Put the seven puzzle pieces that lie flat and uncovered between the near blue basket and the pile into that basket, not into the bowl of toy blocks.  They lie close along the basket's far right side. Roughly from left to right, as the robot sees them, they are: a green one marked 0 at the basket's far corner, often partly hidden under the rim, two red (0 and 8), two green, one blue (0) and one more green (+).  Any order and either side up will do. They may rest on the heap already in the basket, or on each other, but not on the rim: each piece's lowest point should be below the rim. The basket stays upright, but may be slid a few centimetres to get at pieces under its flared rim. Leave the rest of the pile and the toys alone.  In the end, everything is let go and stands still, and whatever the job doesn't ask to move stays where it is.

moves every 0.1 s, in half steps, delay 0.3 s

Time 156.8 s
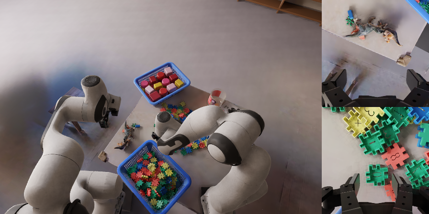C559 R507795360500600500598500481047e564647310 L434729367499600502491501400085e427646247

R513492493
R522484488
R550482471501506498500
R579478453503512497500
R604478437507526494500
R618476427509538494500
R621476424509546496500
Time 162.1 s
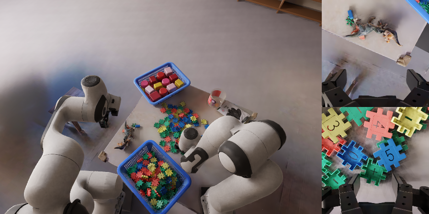C559 R540801341500600501586500448047e571641299 L434729367499600502491501400085e427646247

hold
hold
R503498497
R503498497
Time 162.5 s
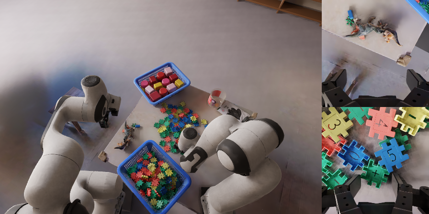C559 R539801341500600500585500448047e571641300 L434729367499600502491501400085e427646247

R503498497
R503498497
R503498497
R503498497
R505496497
R507492496
R507488496
R507484496
R503484497
R502484500
R503486503500498500508
R505488503500498500508
R507488504500498500508
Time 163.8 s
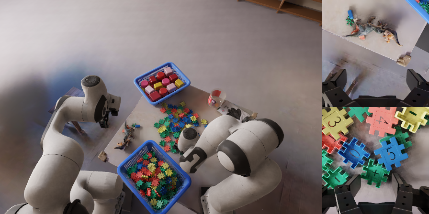C559 R538801340500600500585500448047e571641299 L434729367499600502491501400085e427646247

R509488504
R510488506
R510488508
R508488506
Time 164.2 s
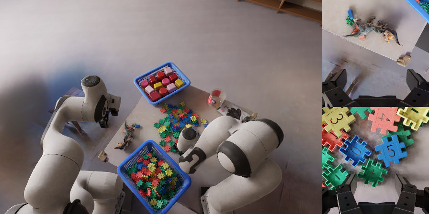C559 R537801340500600500586500448055e571641299 L434729367499600502491501400085e427646247

R507488504
R502492501
R502496500
hold
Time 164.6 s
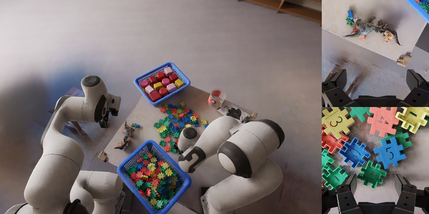C559 R538800341500600500586500448055e571641298 L434729367499600502491501400085e427646247

hold
hold
hold
R496502501
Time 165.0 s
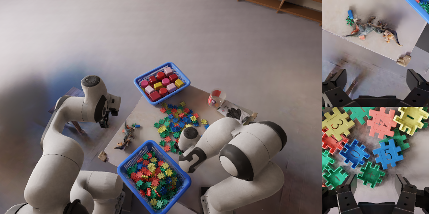C559 R539799341500600500586500449055e572640296 L434729367499600502491501400085e427646247

R496502501
R496502501
R496502501
R496502501
R493484504500502498500
R489464505
R465454515496534507500
R445446528494564516500
R430456534487588524500
R422470534481600530500
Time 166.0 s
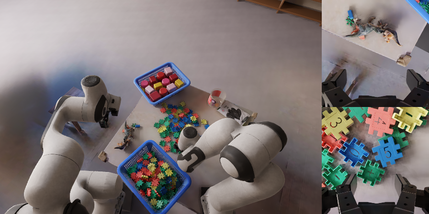C559 R538797341499600498583499444055e571640294 L434729367499600502491501400085e427646247

R420486535479602530500
R420498535478602528500
R426512533484576518500
R433522527489552507500
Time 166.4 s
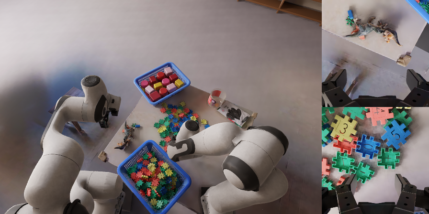C559 R528791345483598495546504411055e571639290 L434729367499600502491501400085e427646247

R448532521494530501500
R461536518498518499500
R477538516500510498500
R488536517501508498500
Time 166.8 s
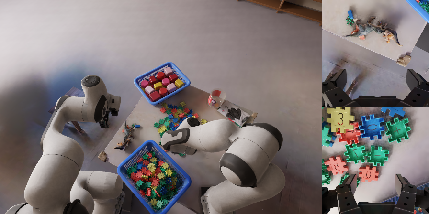C559 R519791349473596496517500401055e569640294 L434729367499600502491501400085e427646247

R492534518501508498500
R494530516
R493528514
R493526512
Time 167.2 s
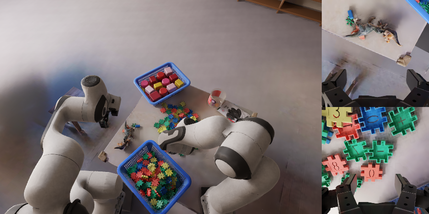C559 R517795349474596495514499401055e566642299 L434729367499600502491501400085e427646247

R495524512
R496520509
R497516511
R497514513
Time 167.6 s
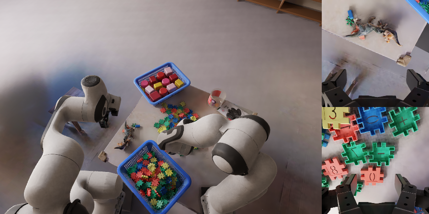C559 R517797349474596495512498401055e565643302 L434729367499600502491501400085e427646247

R498512515
R498510515
R498510515
R499510511
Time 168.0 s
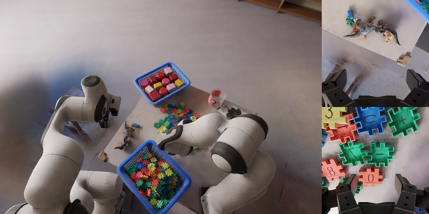C559 R516798349474596495512498401055e564644303 L434729367499600502491501400085e427646247

R498510507
R499506504
hold
hold
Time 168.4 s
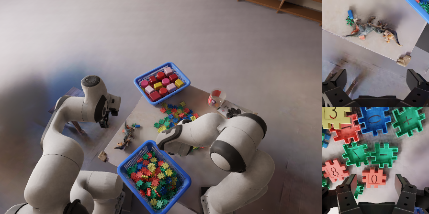C559 R516799350474597497512500401055e564645304 L434729367499600502491501400085e427646247

R502496500
R502496500
R502496500
R502496500
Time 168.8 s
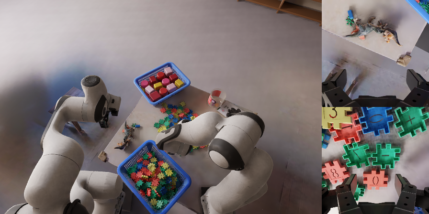C559 R516800351474597497512500401055e563645306 L434729367499600502491501400085e427646247

R502496500
R502496500
R502496500
R502496500
R500496498
R499496496
R499496496
R499498496
R501500498
R501502498
hold
R502504500
R502504500
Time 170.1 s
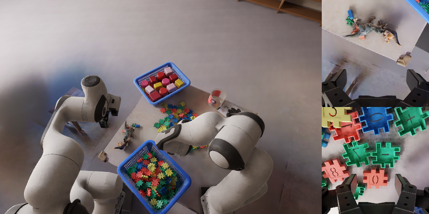C559 R516800350474597497512500401055e563645306 L434729367499600502491501400085e427646247

R501504498
R501504498
R501504498
R502504500
R504504499
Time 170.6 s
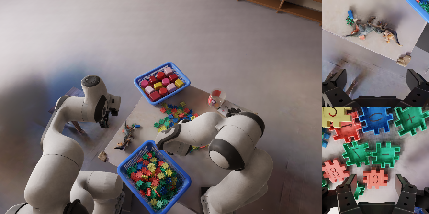C559 R515800350474596497512500401055e563645306 L434729367499600502491501400085e427646247

R504504499
R501504498
R501504498
R501504498
R500504500
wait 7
R495502503
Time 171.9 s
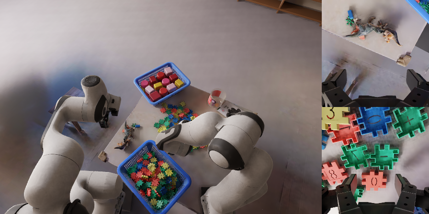C559 R516800350474597497512500401055e563645306 L434729367499600502491501400085e427646247

R495504503
R495504503
R495504503
R495502503
R497500503
R497500503500498502460
R499500502500498500460
R500500502500500500460
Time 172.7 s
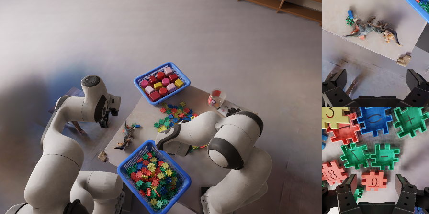C559 R516801350474597497512500401055e563646307 L434729367499600502491501400085e427646247

R500500500500500500461
R503502497500500500465
R503502497500500500465
R503500497500500500465
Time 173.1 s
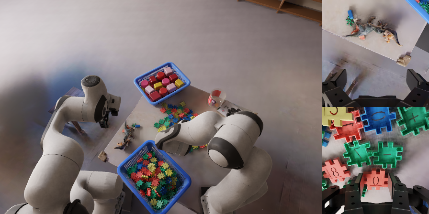C559 R515800351474597497512500401035e563646307 L434729367499600502491501400085e427646247

hold
hold
hold
hold
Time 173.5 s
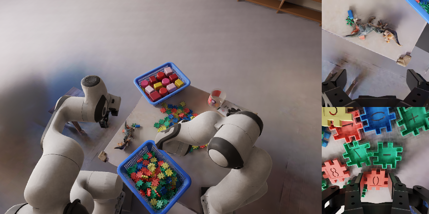C559 R515801351474596497512500401035e563646307 L434729367499600502491501400085e427646247

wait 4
R505484497
R507466496
R513424503
R517382510501500498490
R522336515502498493490
R526306514506498490490
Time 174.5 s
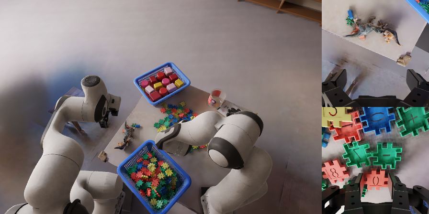C559 R516800351474597497513501401035e565644303 L434729367499600502491501400085e427646247

R527312485507494488490
R530332455509490485490
R526382405508484482490
R518424368507478478490
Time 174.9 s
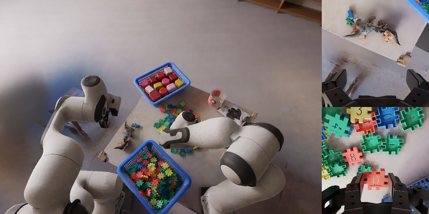C559 R516779355476597497516501401035e572639286 L434729367499600502491501400085e427646247

R508462335506474476490
R500480321508472475490
R501504324508472475490
R502520337511472477490
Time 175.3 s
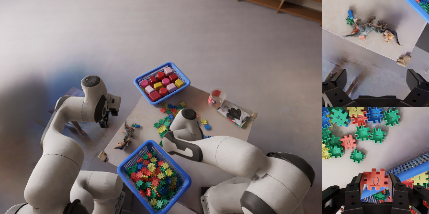C559 R516765341482598496528501404035e581638262 L434729367499600502491501400085e427646247

R508548374509478479490
R508570407508484483490
R508570449506492490490
R503566470502496493490
